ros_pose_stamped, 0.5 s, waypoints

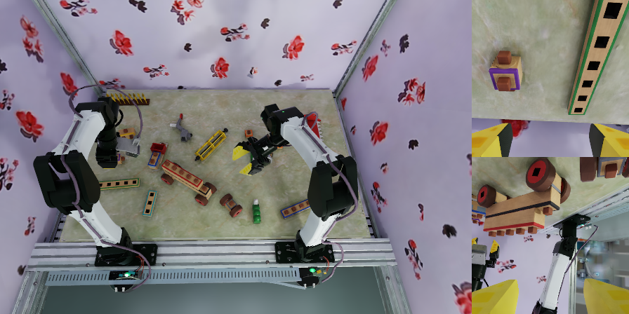R 251 -79 187, -30 76 -57, -91 -42 -8, 48. L 319 383 113, -10 27 -96, -99 -16 6, 57. Camera -121 -44 912, 48 -3 -88, -2 -100 2
right_pose: {position: {x: 0.2508, y: -0.0789, z: 0.1866}, orientation: {x: -0.756, y: 0.464, z: 0.369, w: 0.277}}
right_gripper: {position: 0.0475}
left_pose: {position: {x: 0.3187, y: 0.3831, z: 0.1133}, orientation: {x: -0.750, y: 0.646, z: 0.125, w: 0.071}}
left_gripper: {position: 0.0569}

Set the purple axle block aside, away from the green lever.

right_pose: {position: {x: 0.2508, y: -0.0789, z: 0.1867}, orientation: {x: -0.756, y: 0.463, z: 0.369, w: 0.278}}
right_gripper: {position: 0.0477}
left_pose: {position: {x: 0.3608, y: 0.4034, z: 0.0833}, orientation: {x: -0.740, y: 0.672, z: 0.021, w: 0.004}}
left_gripper: {position: 0.0571}
